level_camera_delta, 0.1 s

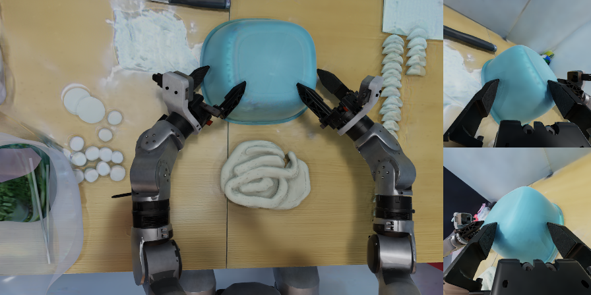R 280 778 110, -66 22 72, 65 65 40, 82. L 117 775 113, 66 22 72, 65 -64 -40, 82. Camera 854, 15 99 -1, 99 -15 0

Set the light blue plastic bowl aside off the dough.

R501496502502501499500 L500496502503499500500
